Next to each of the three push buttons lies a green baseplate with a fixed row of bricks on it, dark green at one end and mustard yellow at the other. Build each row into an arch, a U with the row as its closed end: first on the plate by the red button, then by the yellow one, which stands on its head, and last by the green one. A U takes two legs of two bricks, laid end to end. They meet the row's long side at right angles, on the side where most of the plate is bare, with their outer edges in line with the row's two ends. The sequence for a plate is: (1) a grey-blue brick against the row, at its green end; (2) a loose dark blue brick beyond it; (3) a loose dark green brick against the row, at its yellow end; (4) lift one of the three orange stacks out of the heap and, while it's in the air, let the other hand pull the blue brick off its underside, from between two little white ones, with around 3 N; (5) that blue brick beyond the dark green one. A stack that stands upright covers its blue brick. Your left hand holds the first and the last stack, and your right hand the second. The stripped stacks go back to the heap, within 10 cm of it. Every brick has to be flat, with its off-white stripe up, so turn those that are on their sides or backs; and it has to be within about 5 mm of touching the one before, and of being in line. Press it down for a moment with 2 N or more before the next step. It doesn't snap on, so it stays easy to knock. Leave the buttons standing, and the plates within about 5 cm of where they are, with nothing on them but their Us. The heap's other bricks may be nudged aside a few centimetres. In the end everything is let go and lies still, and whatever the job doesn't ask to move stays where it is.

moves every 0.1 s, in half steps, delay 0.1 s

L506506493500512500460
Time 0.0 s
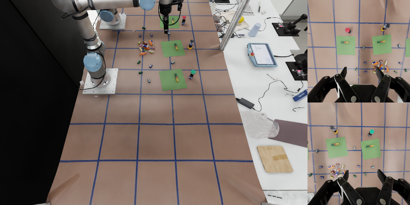C562 R517670474508600495499496400087 L524667586501600499500499400088

L512510487500522500460
L531536463503560501460
L548560441503592501490
L551590438503600501460
L549616438503596501474
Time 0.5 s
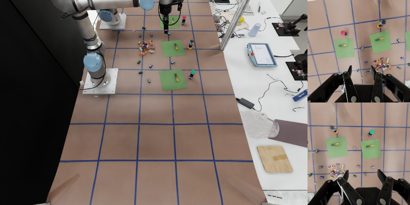C562 R517670474508600495499496400087 L527670583501600499479499402054

L537634456503570501487
L521648471501544502487
L511654485501524502500
L503656492501512502500
L500658496
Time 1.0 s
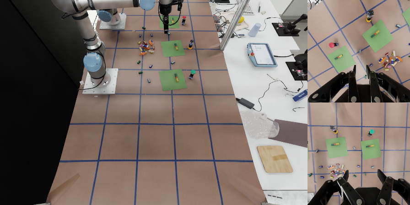C562 R517670474508600495499496400087 L532690576500600500448500415034

L499658498
L499660498
L498660501
L498658501
L498658501
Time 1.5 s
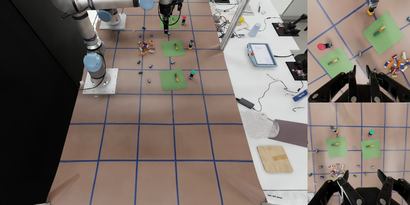C562 R517670474508600495499496400087 L533716576500600500446500416034

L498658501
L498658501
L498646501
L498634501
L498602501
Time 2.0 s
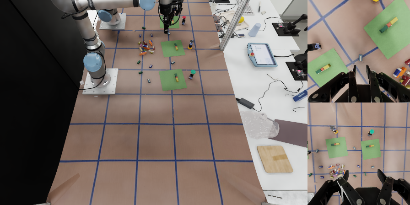C562 R517670474508600495499496400087 L533737576500600500446500416034

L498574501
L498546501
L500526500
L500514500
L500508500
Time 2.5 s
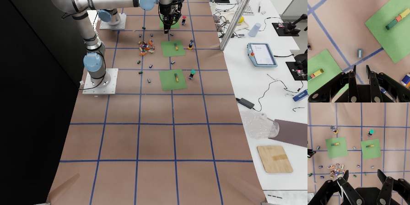C562 R517670474508600495499496400087 L532747576500600500446500416034

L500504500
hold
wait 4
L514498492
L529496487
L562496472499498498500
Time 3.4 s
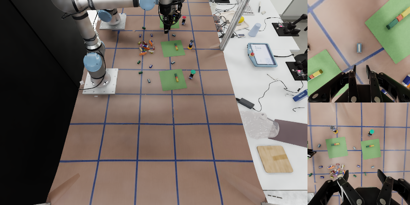C562 R517670474508600495499496400087 L533748576499600500446500416034

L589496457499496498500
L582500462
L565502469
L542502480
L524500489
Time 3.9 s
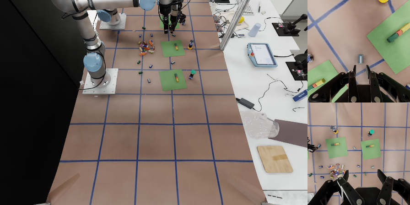C562 R517670474508600495499496400087 L543748571500600500447500415034

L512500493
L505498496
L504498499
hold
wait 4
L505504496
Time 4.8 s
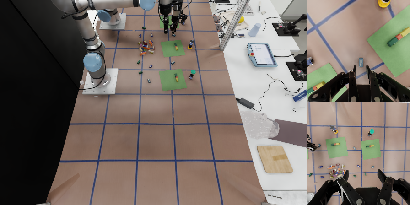C562 R517670474508600495499496400087 L545748570500600500447500415034

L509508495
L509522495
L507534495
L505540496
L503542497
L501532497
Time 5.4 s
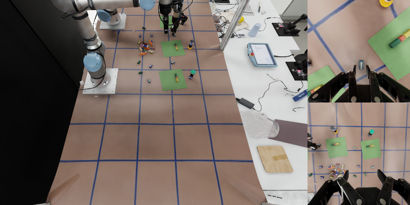C562 R517670474508600495499496400087 L546752569500600500447500415034

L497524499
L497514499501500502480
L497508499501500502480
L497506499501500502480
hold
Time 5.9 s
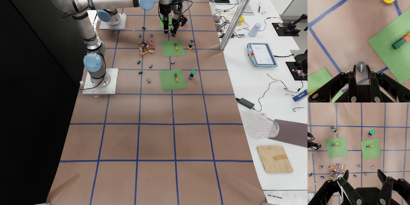C562 R517670474508600495499496400087 L546754569500600500448500415028

L500490500500500500494
L499478503
L497444525500494500500
L495412549499490498500
L492404602499476498500
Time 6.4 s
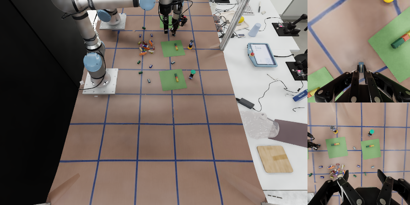C562 R517670474508600495499496400087 L546753570499600500448500415015

L486408649499464498500
L480434688500454500500
L476458715500448500500
L473480731500444500500
L472496738500442500500
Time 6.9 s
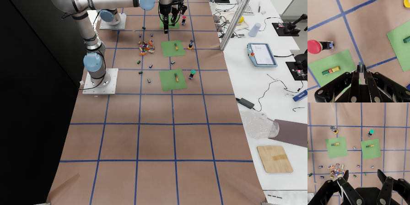C562 R517670474508600495499496400087 L544741592499600500464500407015

L473522725502446499500
L474544711501448497500
L479550662501460497500
L484548620499470498500
L488536575500482500500
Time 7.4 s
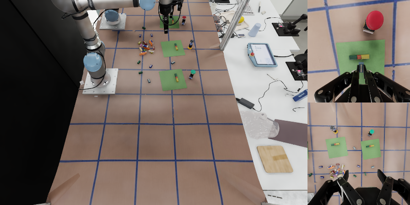C562 R517670474508600495499496400087 L541746626500600500492500400015

L492524541500490500500
L495512521
L497506510
L498502505
L500502504
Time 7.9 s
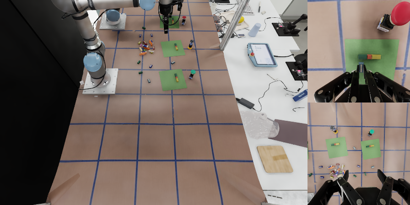C562 R517670474508600495499496400087 L540748631500600500496500400015

hold
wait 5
L499504498
L502510499
L504522499
L506532498
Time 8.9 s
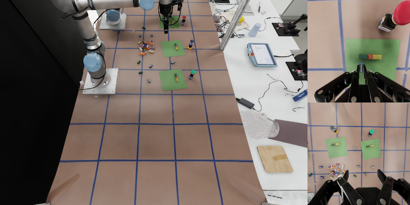C562 R517670474508600495499496400087 L540749631500600500497500400015

L506530498
L507526497
L506520498
L506514498
L504510499
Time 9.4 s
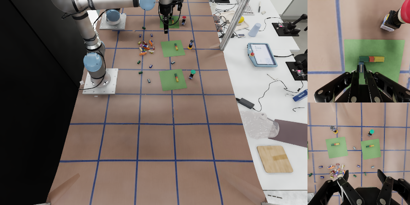C562 R517670474508600495499496400087 L540753631500600500497500400015

L502510499
L502508499
L502508499
L499508498
L499506498
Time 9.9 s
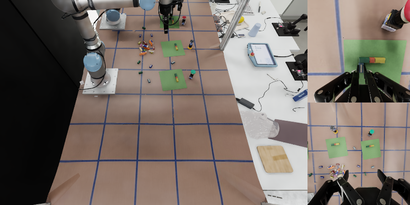C562 R517670474508600495499496400087 L541754631500600500497500400015

L499506498
L499504498
hold
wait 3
L499498498500500500512
L499498498500500500512
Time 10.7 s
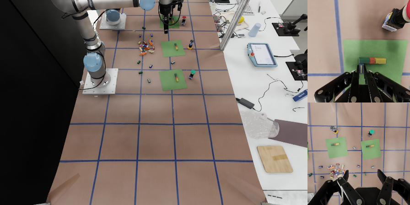C562 R517670474508600495499496400087 L541755631500600500497500400015

L499490498500500500512
L499480498500500500512
L487448483500510500500
L478416470500520500500
L446410431499546498507
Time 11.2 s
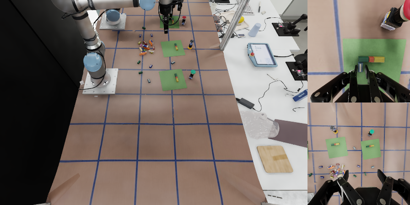C562 R517670474508600495499496400087 L540753630499600500496500400027

L416414393499570498507
L385438358499592498507
L368460334500608500507
L356476320500618500500
L349488314500622500500
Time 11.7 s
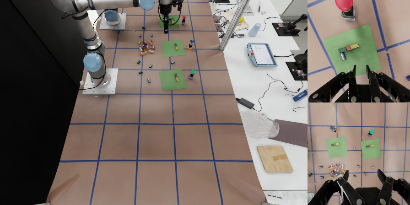C562 R517670474508600495499496400087 L525742611499600500454500411034

L346494311499624498500
L345498309499626498500
L354514320499618498500
L363530334499610498500
L395536373499586498500
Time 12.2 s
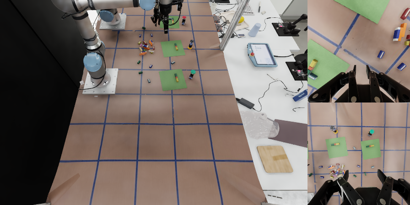C562 R517670474508600495499496400087 L504743585499600500413499450034

L424538407499562498500
L452528443499538498500
L475518469501522497500
L488510485500512500500
L495504493
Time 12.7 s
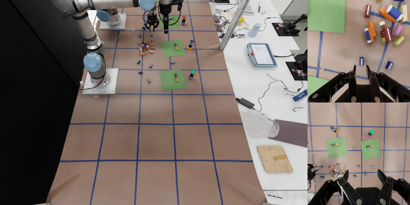C562 R517670474508600495499496400087 L493748571500600500402500480034

hold
hold
hold
hold
hold
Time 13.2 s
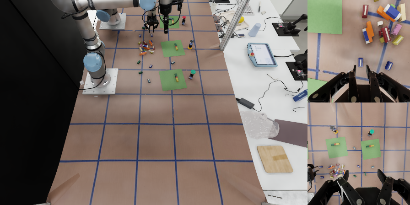C562 R517670474508600495499496400087 L492748571499600500402499482034

L504502494
L506506489501498497500
L506520489
L505532490
L504538494
L501542497
L499532498
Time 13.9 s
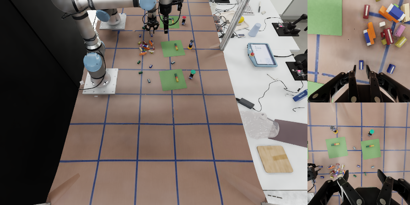C562 R517670474508600495499496400087 L493752569500600500402500481034

L498522501
L498514501500498500480
L498508501500498500480
L498504501500498500480
hold
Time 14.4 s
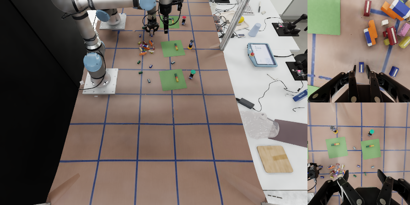C562 R517670474508600495499496400087 L493754569501600500402501481021

L501492502500500500494
L501484502
L511452517501490502500
L521420533500480500500
L550406575500454500500
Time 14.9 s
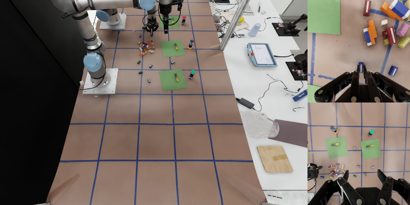C562 R517670474508600495499496400087 L493752570500600500402500479015

L573404611500430500500
L593426648500408500500
L610448674500392500500
L618468690499382498500
L622482701499378498500
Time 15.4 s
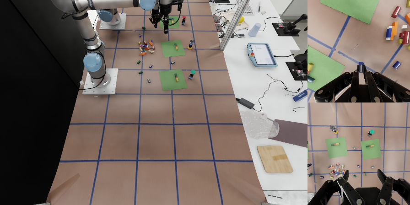C562 R517670474508600495499496400087 L506741589500600500420500441015

L624498705500376500500
L625506707500374500500
L617528693500382500500
L608548679500390500500
L583552637500416500500
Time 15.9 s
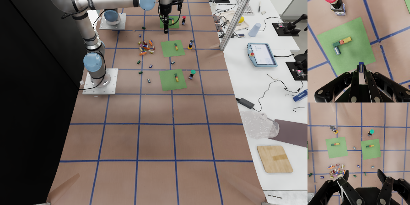C562 R517670474508600495499496400087 L524742619500600500471500404015

L560550601500440500500
L537534563500464500500
L523522536500480500500
L512510519500490500500
L508504510
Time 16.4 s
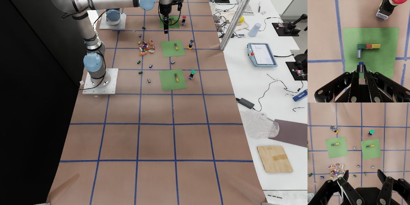C562 R517670474508600495499496400087 L531748631499600500496500400015

L505500507
L504498505
L503498503
hold
hold
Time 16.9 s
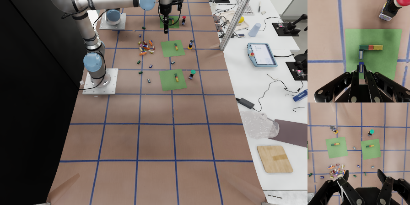C562 R517670474508600495499496400087 L532748632500600500497500400015

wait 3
L499506498
L501510497
L502522499
L504532499
L506532498
L506528498
L506522498
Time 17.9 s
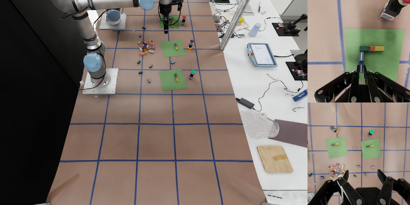C562 R517670474508600495499496400087 L532752632500600500497500400015

L504516499
L501514497
L501512497
L499510498
L499510498
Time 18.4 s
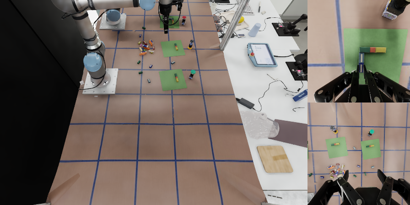C562 R517670474508600495499496400087 L533754632500600500497500400015

L497510499
L497508499
L497506499
L497506499
L497504499
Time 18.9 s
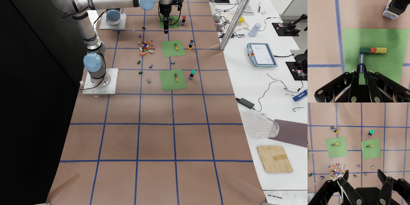C562 R517670474508600495499496400087 L533755632500600500497500400015

L497504499
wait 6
L500498500500500500512
L500496500500500500512
L500490500500500500512
L500484500502500499512
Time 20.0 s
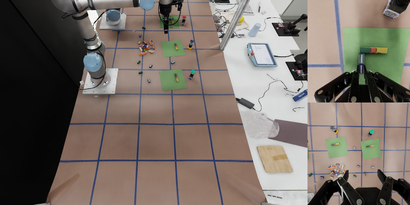C562 R517670474508600495499496400087 L532755631499600500497500400026

L491456493499494498500
L482428486499488498500
L443414462496468501500
L406410440495450504500
L367430416492430507519
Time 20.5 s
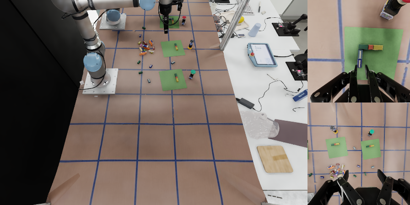C562 R517670474508600495499496400087 L529749630499600499502499400027

L337452400491416510519
L320472387490408512519
L309486383490402512519
L303494378491400514506
L301500379491400516500
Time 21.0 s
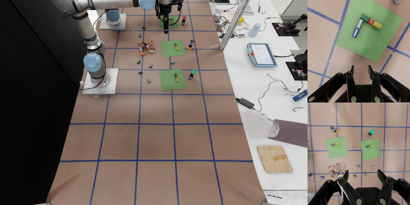C562 R517670474508600495499496400087 L506741615495600493544496410046

L315518387494406517500
L331534396496414517500
L371538421497434514500
L408538443497454510500
L446526465498472505500
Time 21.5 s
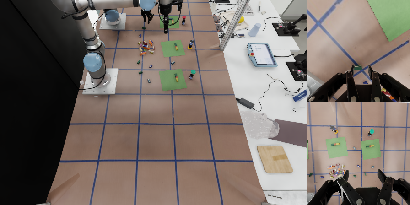C562 R517670474508600495499496400087 L477745598491599486581500442046

L471516481499484503500
L488508490500492500500
L496504495
hold
hold
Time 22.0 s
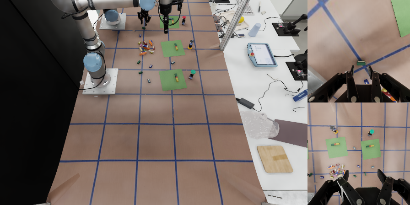C562 R517670474508600495499496400087 L474747595490598485585501447046

hold
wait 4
L501502504
L503506507
L503520507
L503532507
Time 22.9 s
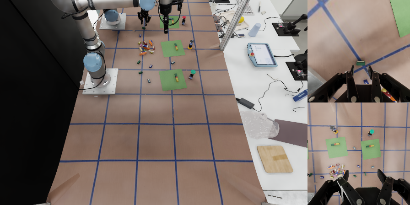C562 R517670474508600495499496400087 L474747595491599486585500447046

L500542504
L499548503
L499540503
L499530503
L499518503
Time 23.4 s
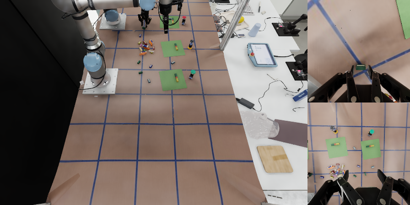C562 R517670474508600495499496400087 L474753596491599486585500447046

L498510501
L498506501501500502485
L498504501501500502485
L498498501501500502485
L500494500
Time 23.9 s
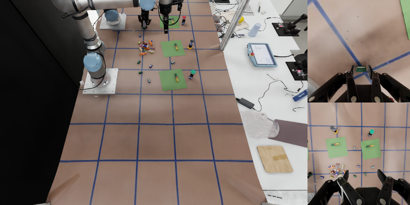C562 R517670474508600495499496400087 L474755596491599486585500447033

L508462499504500499500
L518432497507500495500
L561412492522500485500
L600402487539500474500
L650422479560500460500
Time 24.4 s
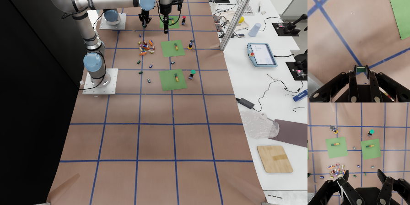C562 R517670474508600495499496400087 L478747596493599491585501447031

L691442472575500450500
L718464465587500443500
L736480461592500439500
L737506458593500436500
L733530455591500437500
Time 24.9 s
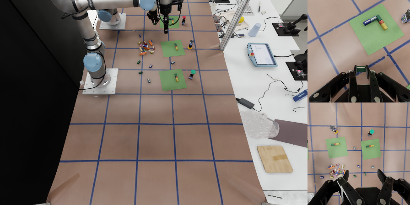C562 R517670474508600495499496400087 L508741593518592533585502447031

L694556460576500447500
L656578466563500457500
L602570476540500472500
L561556485525500482500
L531536490513500491500
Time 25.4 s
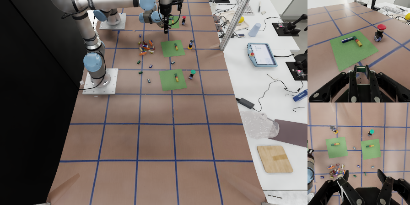C562 R517670474508600495499496400087 L533750588538569561585500448031

L515520494507500495500
L507508497503500497515
L506502498502500499515
L504498499500500500515
L504496499500500500515
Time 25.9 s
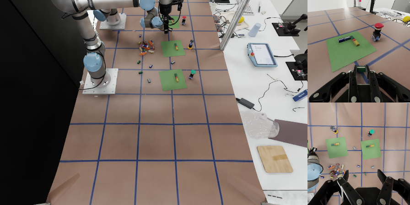C562 R517670474508600495499496400087 L535753588539567563585500448044

L502480499499502503500
L499464498498506507500
L497460499496524527500
L497460499495540547500
L496472500490570575492
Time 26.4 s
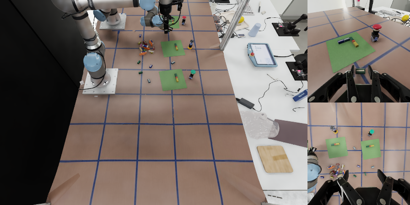C562 R517670474508600495499496400087 L535749587538570561582505443046

L494484500487594595492
L493490498480616604492
L493492498474630604490
L492492497466644596500
L492492497458652591500
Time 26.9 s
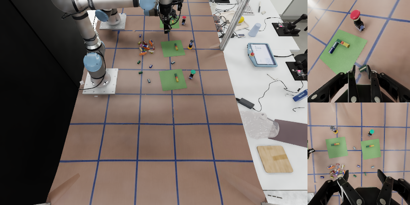C562 R517670474508600495499496400087 L534748587525588541540529413038

L492494497454648576500
L492494497450644564500
L495494498456618547500
L497496499464590533500
L497496499475558518500
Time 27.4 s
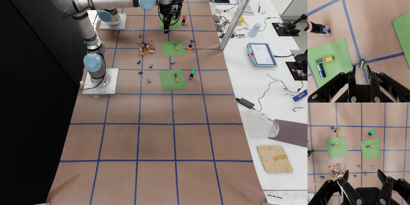C562 R517670474508600495499496400087 L533748587504600507460508409036

L500496500485532510500
L498498501491516505500
L498498501496508501500
hold
hold
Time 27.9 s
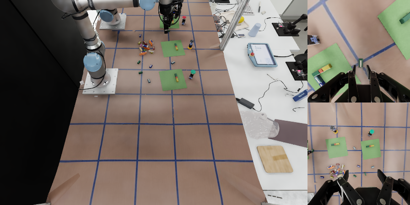C562 R517670474508600495499496400087 L533748587500600501448501415036

hold
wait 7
L506504498
L509506496501498502500
L509520496
L507534497
